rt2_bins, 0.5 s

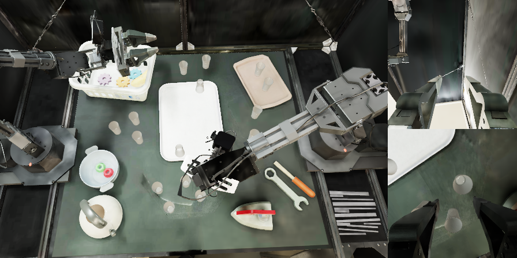R -112 -64 95, 24 -12 -96, -47 -88 -1, 52. L 230 86 273, 12 -98 19, 99 12 3, 46. Camera -295 -3 842, 41 -2 -91, -5 -100 0

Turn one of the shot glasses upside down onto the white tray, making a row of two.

0 128 122 126 122 125 121 37 132 128 116 131 131 131 62
